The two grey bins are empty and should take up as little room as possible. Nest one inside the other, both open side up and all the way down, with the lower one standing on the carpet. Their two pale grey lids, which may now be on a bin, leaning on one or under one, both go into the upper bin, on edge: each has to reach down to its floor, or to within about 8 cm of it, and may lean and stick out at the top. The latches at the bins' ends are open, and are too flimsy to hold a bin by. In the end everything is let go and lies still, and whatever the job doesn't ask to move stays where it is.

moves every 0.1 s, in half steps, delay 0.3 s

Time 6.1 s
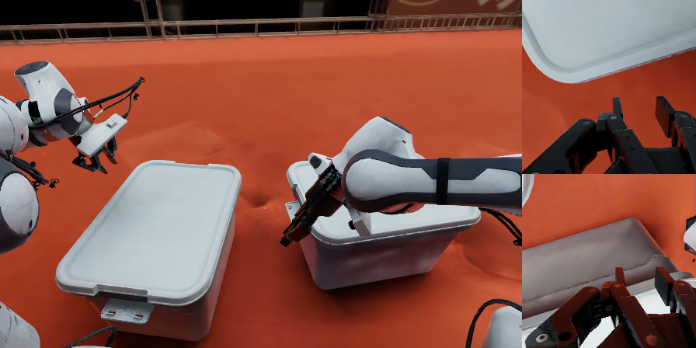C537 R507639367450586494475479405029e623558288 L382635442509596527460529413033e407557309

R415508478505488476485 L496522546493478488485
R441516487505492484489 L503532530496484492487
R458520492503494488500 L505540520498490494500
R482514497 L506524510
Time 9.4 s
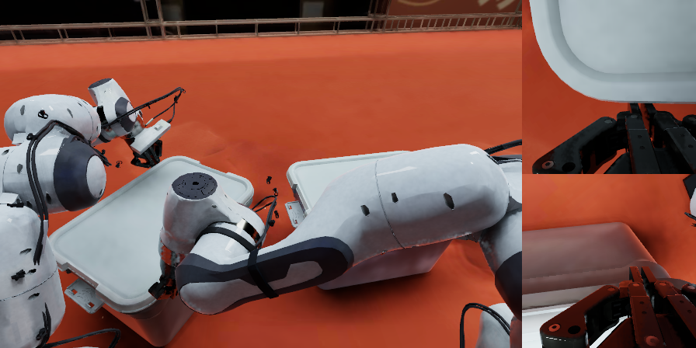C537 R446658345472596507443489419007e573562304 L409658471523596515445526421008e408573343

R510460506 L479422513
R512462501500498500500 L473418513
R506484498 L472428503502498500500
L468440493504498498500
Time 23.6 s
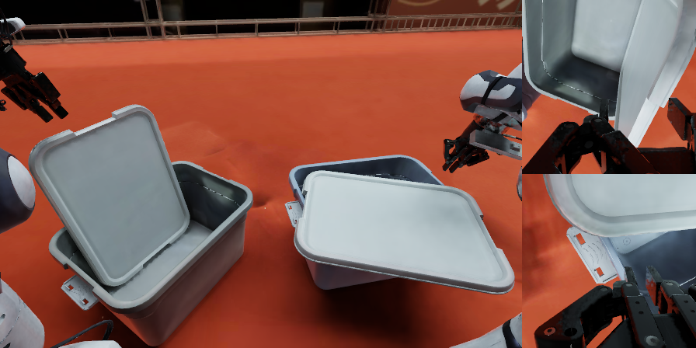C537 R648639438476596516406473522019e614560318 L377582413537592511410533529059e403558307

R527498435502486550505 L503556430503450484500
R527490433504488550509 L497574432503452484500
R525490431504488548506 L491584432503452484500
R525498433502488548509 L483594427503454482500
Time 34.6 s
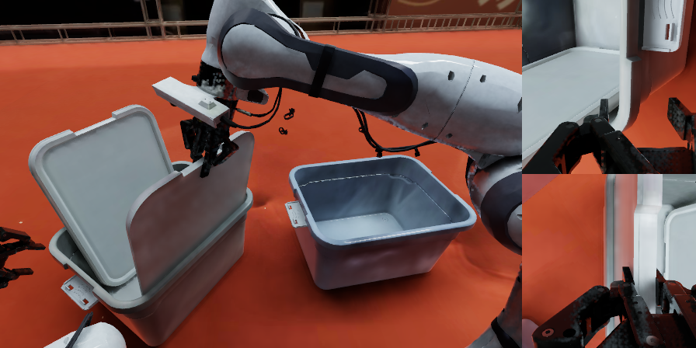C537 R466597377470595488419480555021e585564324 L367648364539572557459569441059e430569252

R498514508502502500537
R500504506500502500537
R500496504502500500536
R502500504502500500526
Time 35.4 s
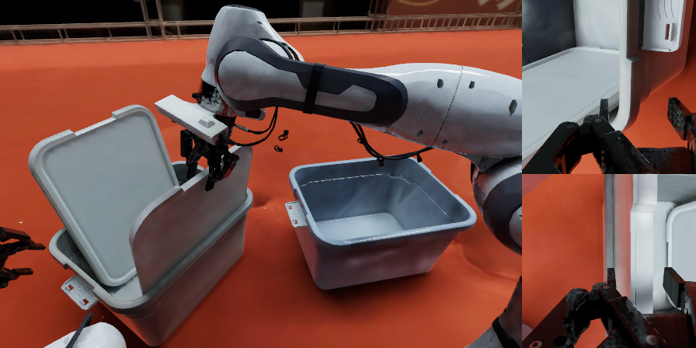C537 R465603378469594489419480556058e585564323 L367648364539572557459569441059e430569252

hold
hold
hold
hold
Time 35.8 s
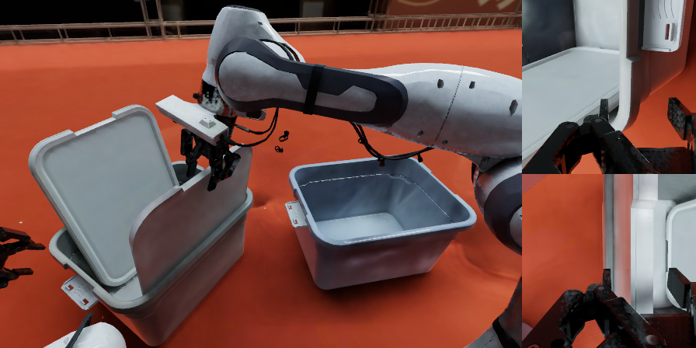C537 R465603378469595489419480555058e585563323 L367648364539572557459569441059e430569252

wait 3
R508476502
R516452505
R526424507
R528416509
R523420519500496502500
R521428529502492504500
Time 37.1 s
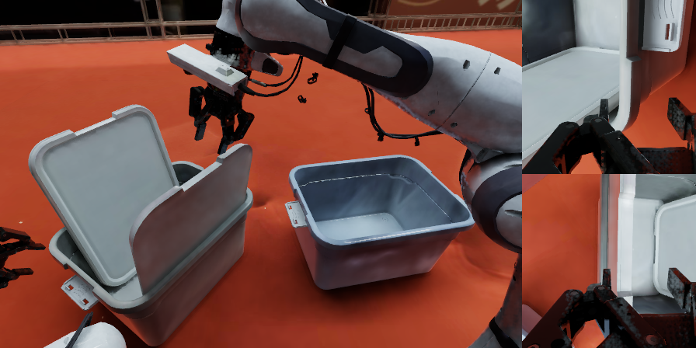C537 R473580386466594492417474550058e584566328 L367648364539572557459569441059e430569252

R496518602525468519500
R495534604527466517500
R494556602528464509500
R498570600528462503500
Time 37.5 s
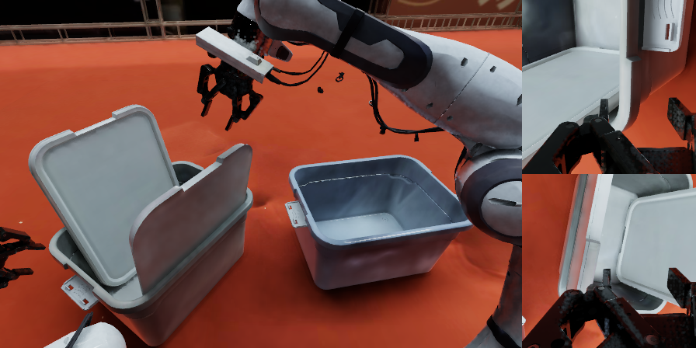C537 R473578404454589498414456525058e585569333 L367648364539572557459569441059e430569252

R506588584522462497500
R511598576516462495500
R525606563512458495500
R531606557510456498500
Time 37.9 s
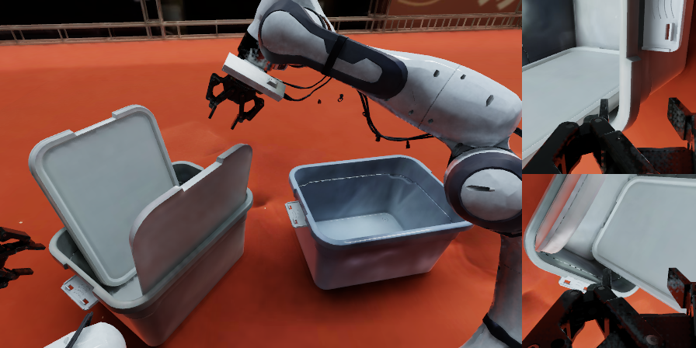C537 R473592424451587502413451492058e586574342 L367648364539572557459569441059e430569252

R540606550506456504500
R544606546504454508500
R542606538503454516500
R540604536503456518500
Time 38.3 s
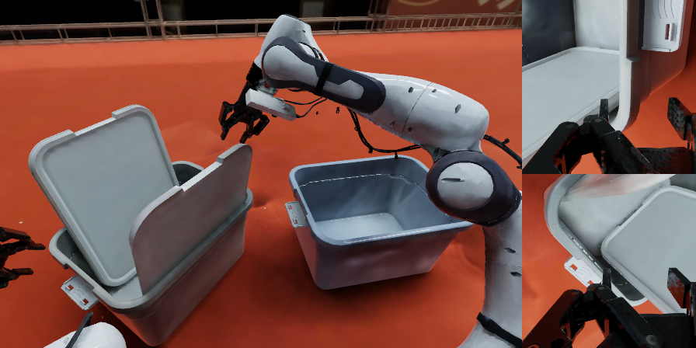C537 R479611435453588495418454465058e587581350 L367648364539572557459569441059e430569252

R527596527503464520500
R517588519503470518500
R496572506503480512500
R488558497502488508500
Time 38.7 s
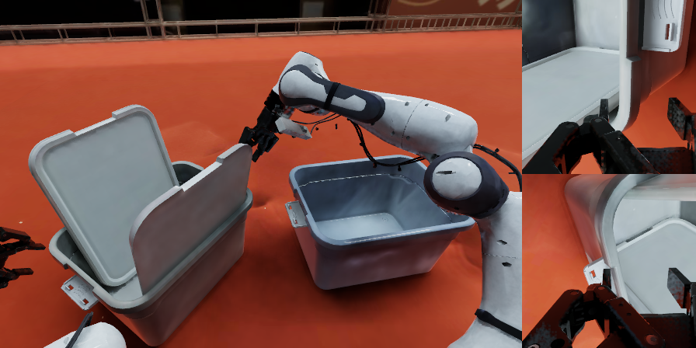C537 R488633444448583482439449440058e594590359 L367648364539572557459569441059e430569252

R484528495500496504500
R494510496
hold
hold
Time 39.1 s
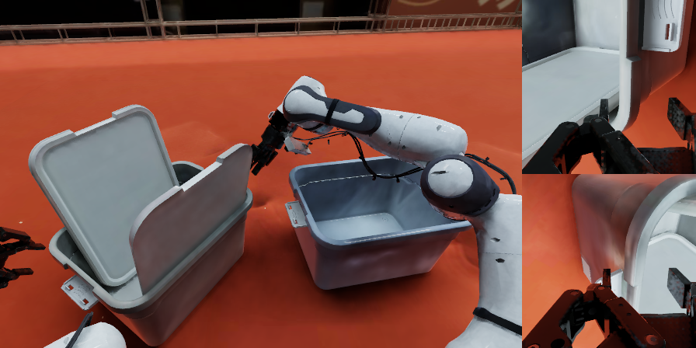C537 R488648445444579476452445431058e597596363 L367648364539572557459569441059e430569252

hold
hold
hold
hold
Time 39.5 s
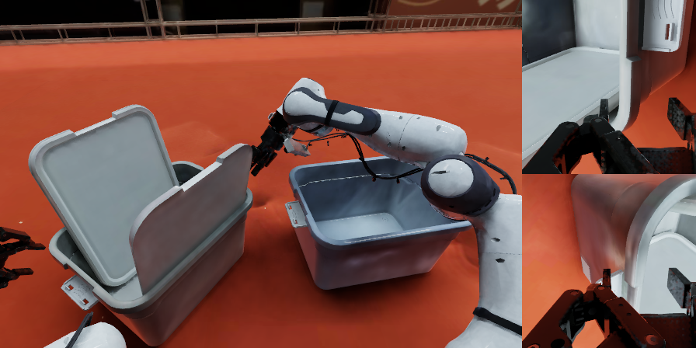C537 R488647445444579476452445432058e597596363 L367648364539572557459569441059e430569252

hold
hold
hold
R490514498498498500500 L506514510
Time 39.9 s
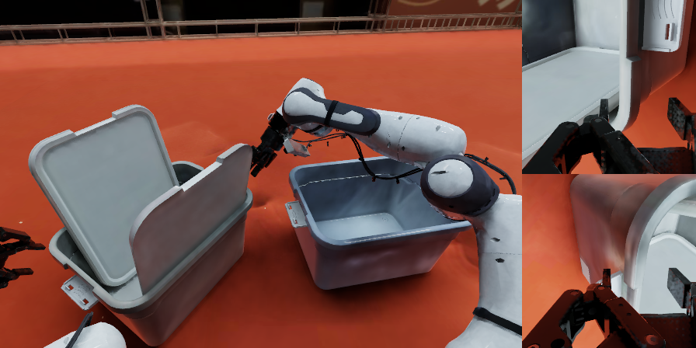C537 R488648445444579476452445432058e596597363 L367648364539572557459569441059e430569252

R480528497494498502500 L515526521
R470540493492498502500 L519538531
R472540491492498502500 L519536531
R473532487494498502500 L517534529
R475532485494498502500 L519532529
R479528489496500502460 L515526525500500500460
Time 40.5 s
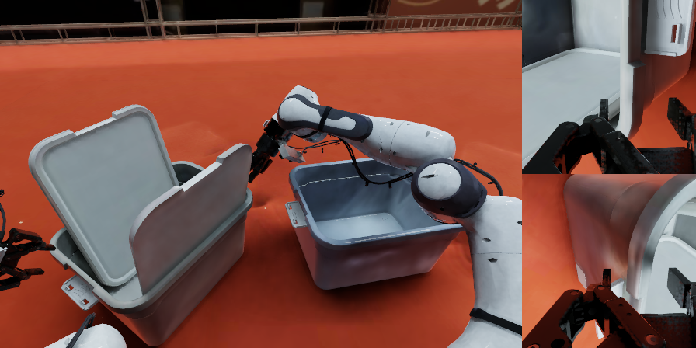C537 R483655443443577471454441434058e593601365 L370654369539572557459569441059e426567253

R482522493498500502460 L511520520500500500460
R492508498500500500460 L504508510500500500460
R498502500500500500460 L502502504500500500460
R502502504502500500466 L500498500500500500464
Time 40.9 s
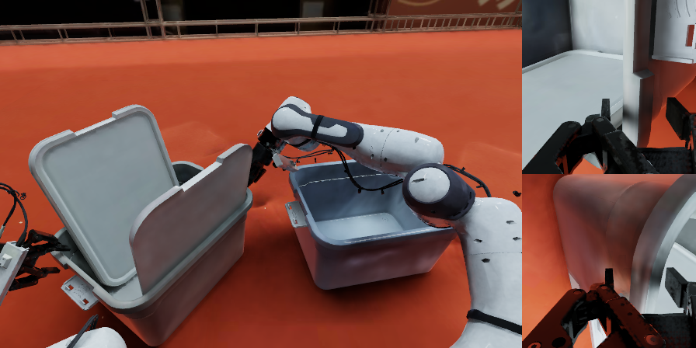C537 R479660441443575468455438436048e591604367 L373660373540572557459569441051e423565255

R504506506502502500472 L498504496500500500472
R504506506502502500472 L498504496500500500472
R504506506502500500472 L498504496500500500472
R504506506 L498504496
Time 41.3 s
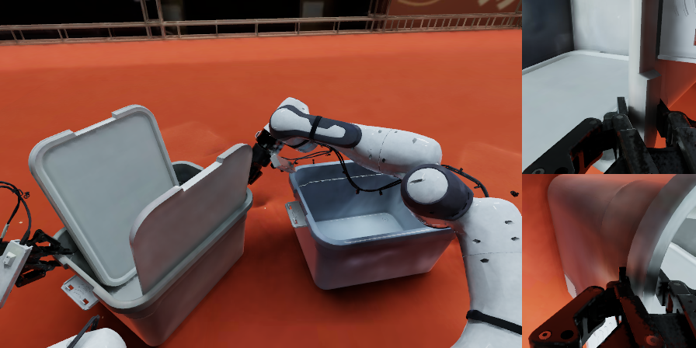C537 R478660440442575467455437436028e591605367 L374660374540572557459569441028e421565256

R504506506 L498504496
R504506506 L498504496
R504506506 L498504496
R504506506 L498504496
R504506506 L498504496
R504506506 L498504496
R504506506 L498504496
R504506506 L498504496
R504506506 L498504496
R504506506 L498504496
R504494506 L498492496
R504482506 L498480496
R506464506 L498462496
R506446506 L496444498
R508428506 L494428504
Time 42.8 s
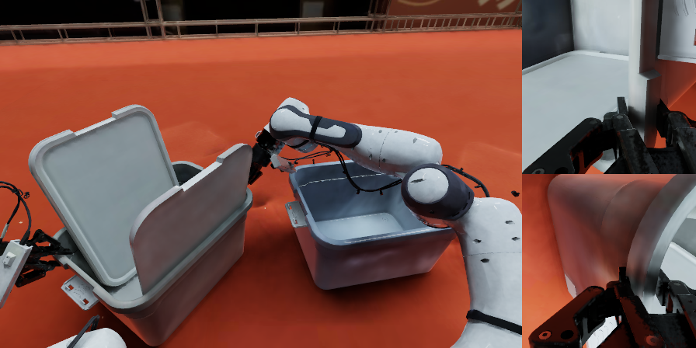C537 R478660440442575467455438436028e590604366 L374660374540572556459569441028e422565255

R510426504500504500490 L494426504
R516420503 L497418512500502502490
R520414503500506500490 L497410516500504502490
R528400501500508500490 L501398522502506500490
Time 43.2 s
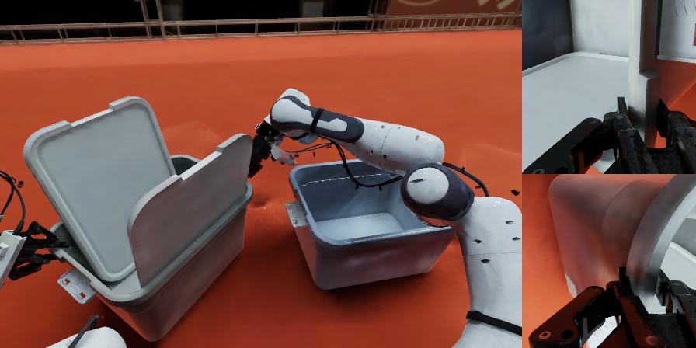C537 R478652440443575467455438436028e589602365 L374651374541572556459569441028e425567253

R532392499502510500490 L503394526502508500490
R540388498500512500490 L507388532502508500490
R546388500500512500490 L510386536500510502490
R550390498500512500490 L516386539500510502490
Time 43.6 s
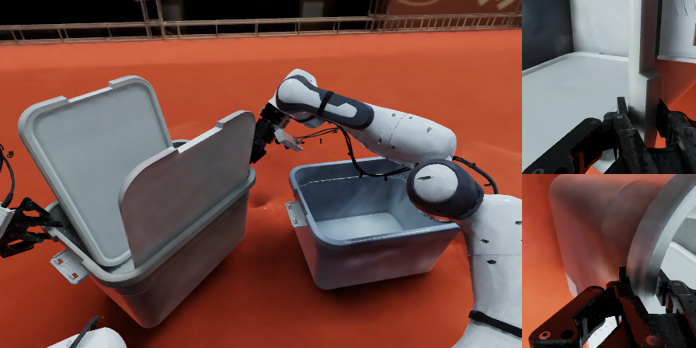C537 R481636440442575470453438437028e590597362 L375635378542572555457569442028e425567253

R554390498500512502490 L518388541502512500490
R560394495500512502490 L524392541502512500490
R564396495500512502490 L528394543502512500490
R572404495500512502490 L538400542500510500490
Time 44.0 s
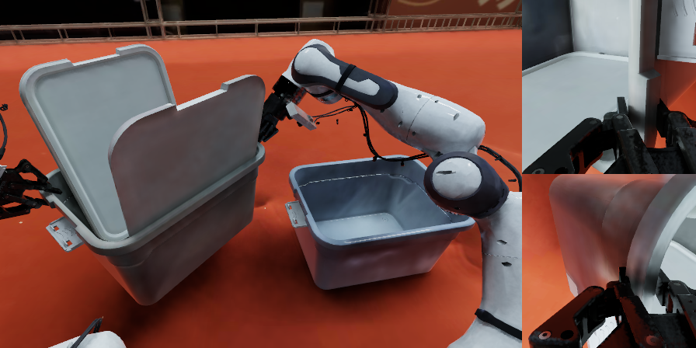C537 R491612439439576475447438442028e595587357 L380612387547572551452569446028e420565256

R576406493500512500490 L544406542502510500490
R584420492500512500490 L552420540502510500490
R586430492500512502490 L556428538502510500490
R596444492500510502490 L568438533500510500490
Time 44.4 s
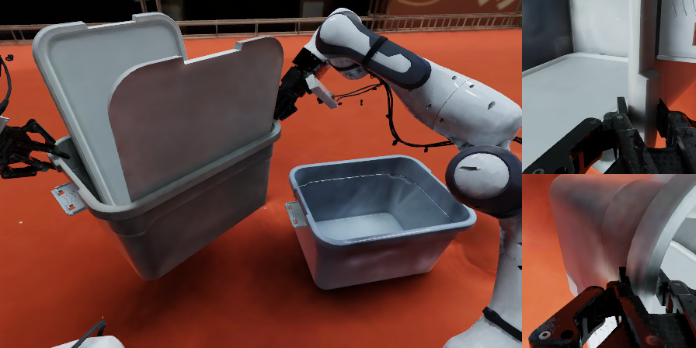C537 R504595439437576481442438447028e601579351 L389595396551572546447569451028e416561262

R602450492500510502490 L576446533502508500490
R610460489500510502490 L583456530502508500490
R609468485500510502490 L585464530502508500490
R611476485500510502490 L587472530502508502490
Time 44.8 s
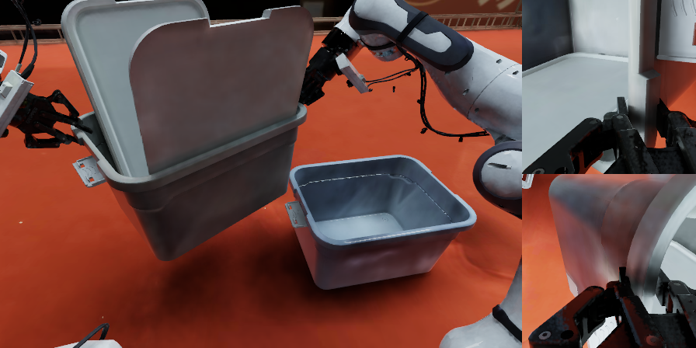C537 R522584438436576485438438451028e608572342 L404584403555572542444569455028e414560267

R611480485502510502490 L587476528504508502490
R611486483502510502490 L589482526504508500490
R611488479502510502490 L589486524502508500490
R611492481502510502490 L589488526502508500490
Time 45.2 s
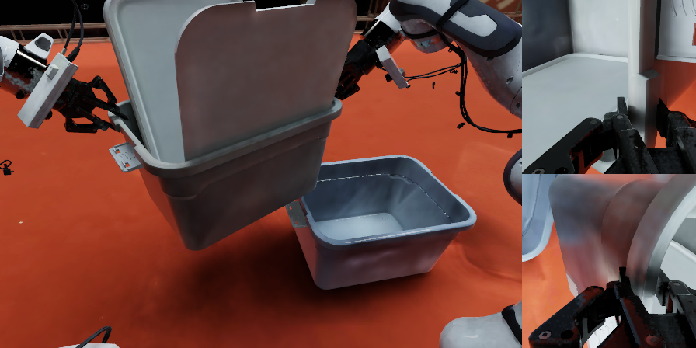C537 R544581435435576490435438456028e613566331 L424581410557573538440569459028e414559270

R609494483502510502490 L591488526502508500490
R609494481502510502490 L591490526502508500490
R609494481502510502490 L591492526502508500490
R609494479502510502490 L593490526502508500490
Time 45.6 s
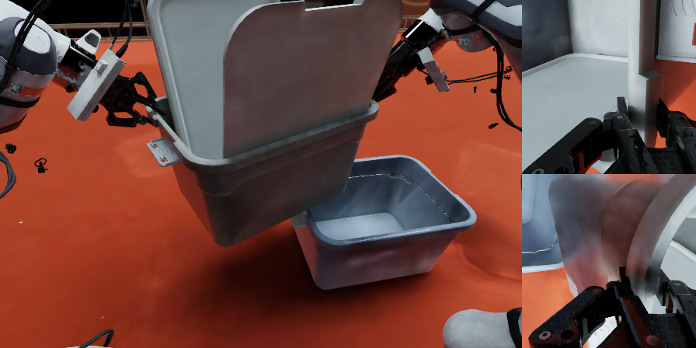C537 R566581432435576494432438460028e613561321 L445581414560573534438569463028e414557275

R609496479502510502490 L593492528502508500490
R609494479502510502490 L595492532502508500490
R609494481502512500490 L596490534502508500490
R607494479500512500490 L594488534502508500490
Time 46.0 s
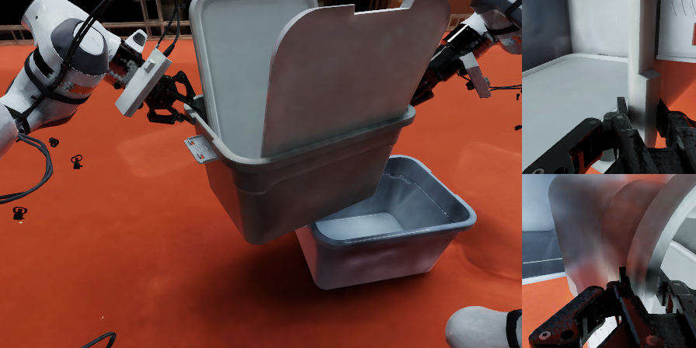C537 R589582428434575499429438465028e613559316 L466583419562572529435569468028e415556282

R605492479500512500490 L594488536502510500490
R603492481502512500490 L594486540502510500490
R603490483502512502490 L594484542502510500490
R599490484502512502490 L592482542502510500490
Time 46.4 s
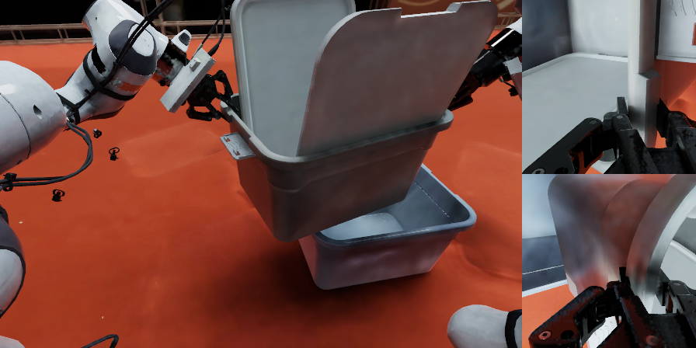C537 R610583424435576504427438471028e616559314 L487584426565572524433569473028e417556294

R595488484502512500490 L590480542502510500490
R587484486502512500490 L580478543502510500490
R579484486500510500490 L574476543502510500490
R568484489500508500490 L562474537500508500490
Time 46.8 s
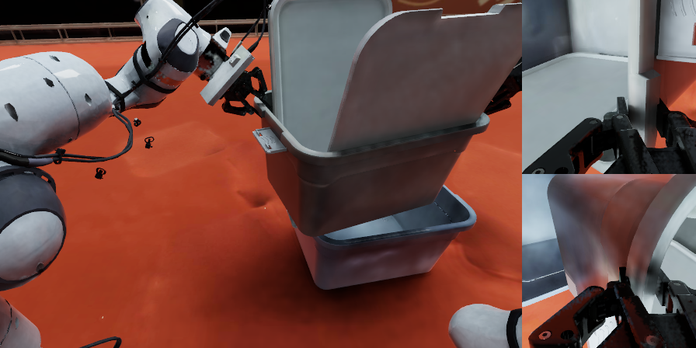C537 R628583422435575510425438477028e620559313 L506584432566572519431569478028e420557309

R560484489500508500490 L554474536502508500490
R548482490502508500490 L541474530502506500490
R540484490502508500490 L533474527502504500490
R532486493 L525476523500504500490
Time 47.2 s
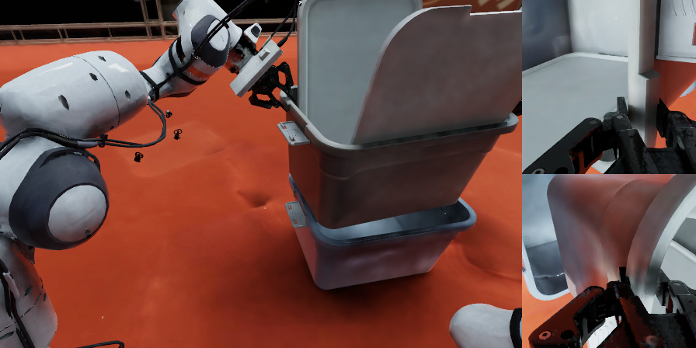C537 R645582420436575515423438483028e627561314 L524583441568572514430569484028e425564327

R528486495500504500490 L521476521
R518486497 L509478512
R508488496 L496480504
R502490496 L488480501
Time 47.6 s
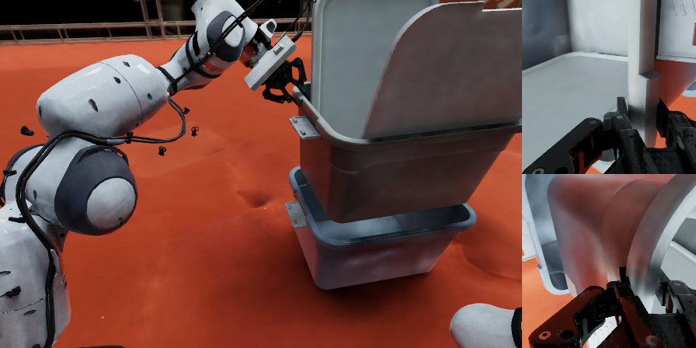C537 R651581419436575518423438487028e629562315 L531582445568572511429569487028e429570336

R502490496 L490482502
R504490494 L492482502
R504490494 L492482502
R504490494 L492482502
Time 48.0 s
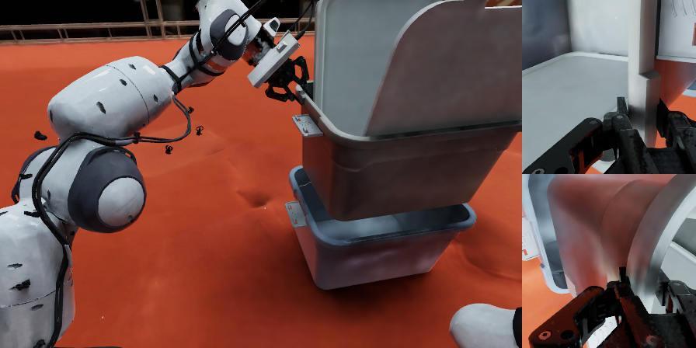C537 R651581419436575517423438487028e630563315 L532582446568572511429569487028e431572338

R504490494 L492482502
R504490494 L492482502
R504490496 L492482502
R504490496 L492482502
R504490496 L492482502
R504490496 L492482502
R504490496 L492482502
R504506494 L492496502
R502520494 L490510502
R500538492504502500490 L490524502502500500490
R500540492 L488526503
R500542492 L490528500
R502544496 L490534500
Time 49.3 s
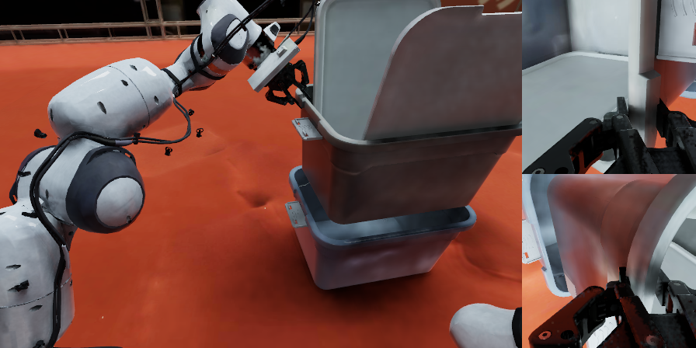C537 R651585419436575517423438487028e629562314 L532586446568573510428569487028e430571338

R504556498 L492546500
R504566496 L492554500
R504578496 L492568500
R504584498 L492574500
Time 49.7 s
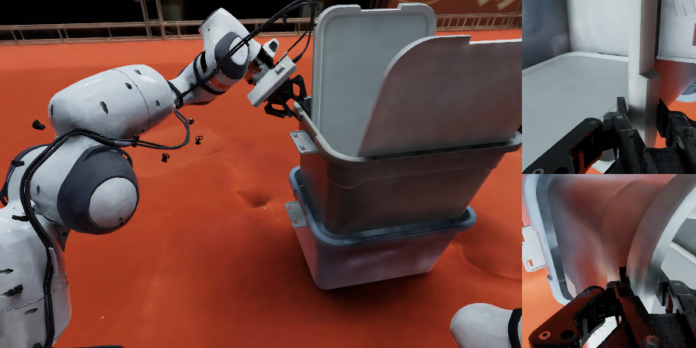C537 R651597418436575518423437487028e624560312 L531598446567573510428568488028e429569336

R504588498 L492578502
R506588498 L494578502
R506580498 L494570502
R506574500 L494564504
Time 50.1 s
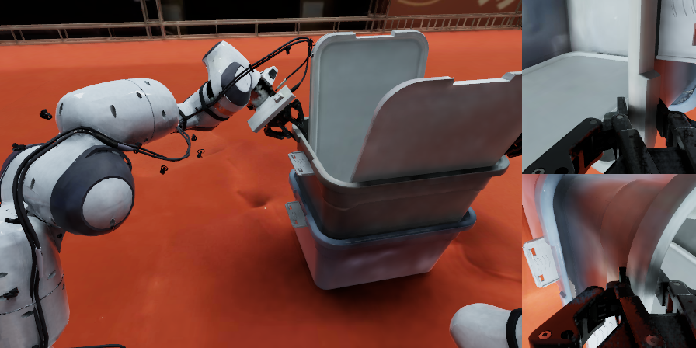C537 R651614418436575518423437487028e622559311 L531614446567573510428568487028e428569335

R506560500 L494550504
R508552500 L496540504
R508536500 L496528504
R508530500 L496520504
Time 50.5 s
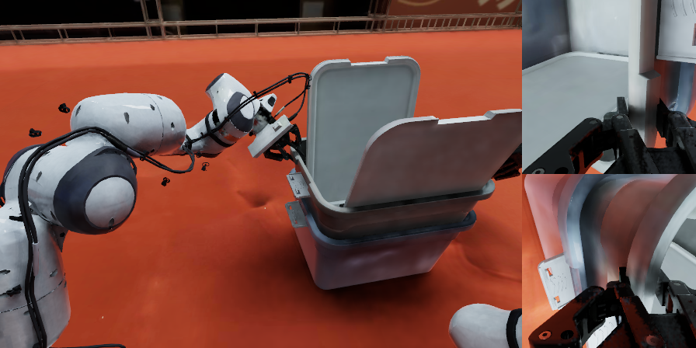C537 R650634418436575518423437487028e623559311 L530634446567573510428568488028e429570336

R506528500 L496518504
R508528500 L496518504
R508524500 L496514506
R506516500 L496506506
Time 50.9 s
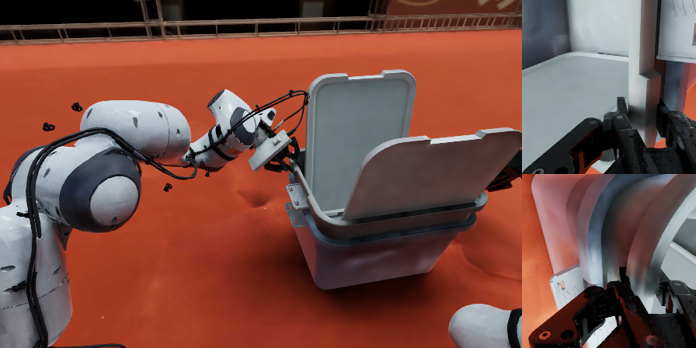C537 R650643418436575518423438487028e624560312 L531643445567573510428568488028e429571338

R506502500500502500514 L496494506502498498514
R506496500500502500514 L496488504502498498514
R506494500500502500514 L496486504502498498514
R498496498500498502506 L500488498500500500508
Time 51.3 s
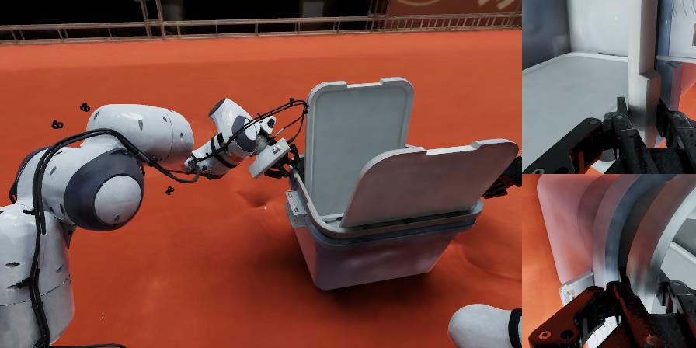C537 R650648418436575518423438487028e625561313 L531648445567573510428568488028e429572339

R494500498 L506496494
L504496498
L502494498
L502496498
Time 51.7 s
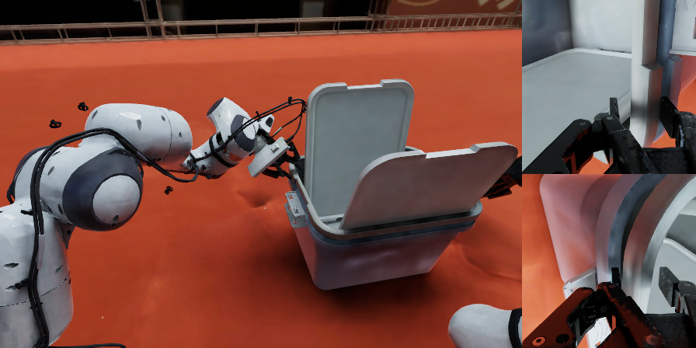C537 R652647418436575519423438487042e625561313 L530647446567573512428568488042e429571339

hold
hold
hold
R510490498 L490488498
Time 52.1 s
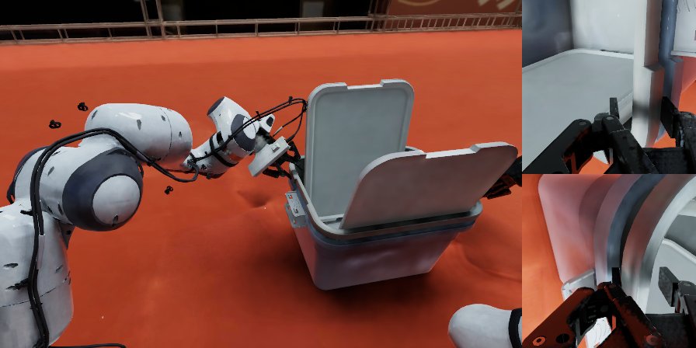C537 R651647417436574519423437487041e626561313 L530646446568573512428568488043e429571338

R520478495 L480478497
R534462491 L464462492
R539456486 L458458490
R543450486 L453452488
R545448484 L452450490
R539456486 L458456492
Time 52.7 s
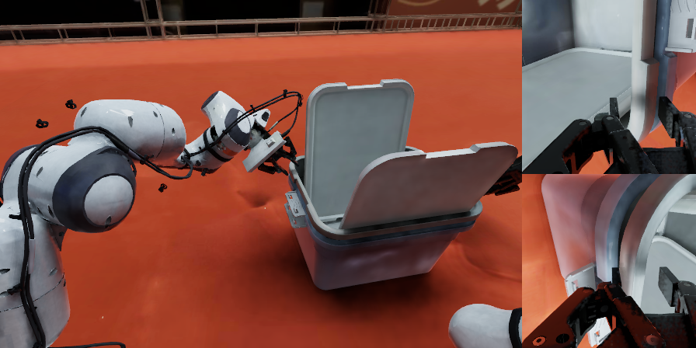C537 R657640416436574519423437486041e627561313 L524639445567573512428568487043e427568334

R534464489 L466464492
R516484495500500498540 L486486495500502498540
R506494498500500498540 L496498498502502498540
R498502498498500500540 L502504500502500500540
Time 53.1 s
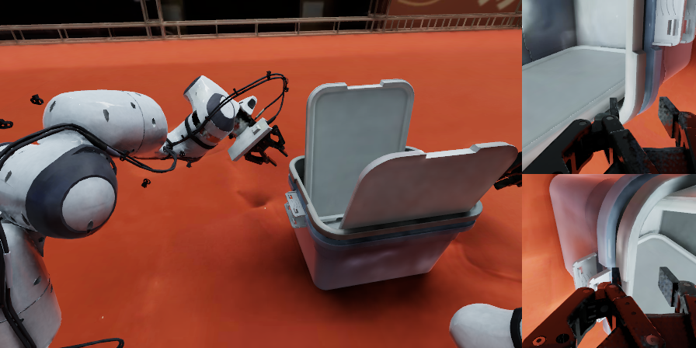C537 R665631413436574519423437486041e629562312 L515630444567573512428568487043e424565329

R500502500498500500532 L500502502500500500534
R500502500500500500523 L502500500500500500525
R500502500500500498514 L500500500500500500516
R500502500500500498505 L500500502500500500507
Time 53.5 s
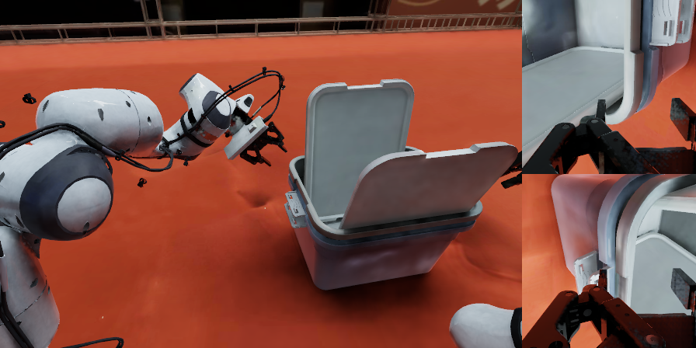C537 R665630413436574519423437487073e630562312 L515630443568573511428569488072e423564328

hold
hold
hold
hold
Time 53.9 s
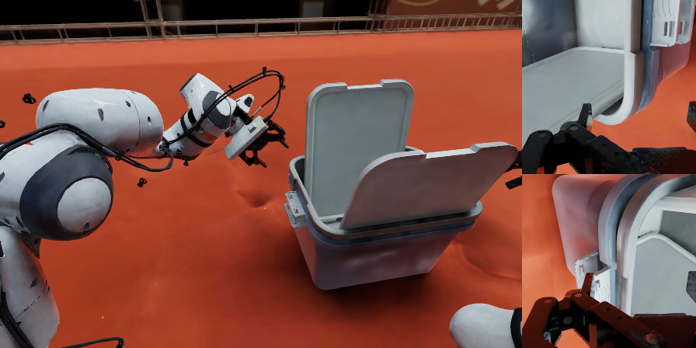C537 R665630413436575519423438486087e630562312 L515629443568573511428569488088e423564328

hold
hold
hold
hold
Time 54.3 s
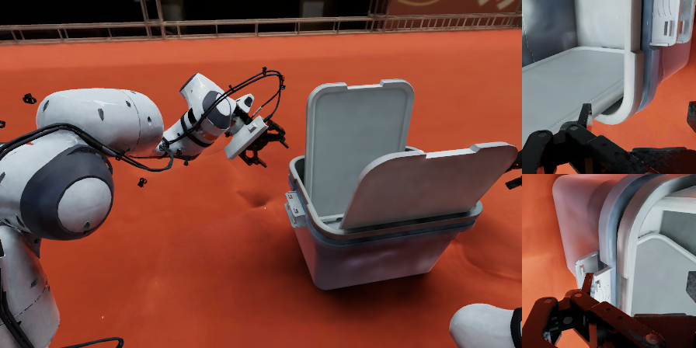C537 R666630413436575519423438487087e630562312 L515630443568573511428569488088e423564328

hold
hold
hold
hold
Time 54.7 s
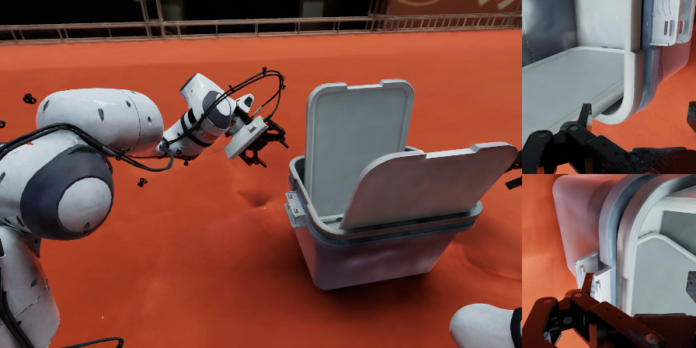C537 R665630413436575519423438487087e630562312 L515630444568573511428569488088e423564328

hold
hold
hold
hold
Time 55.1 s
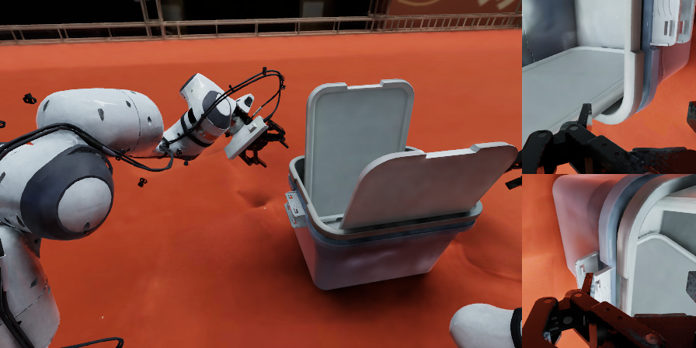C537 R665630413436575519423438487087e630562312 L515630444568573511428569488088e423564328

done
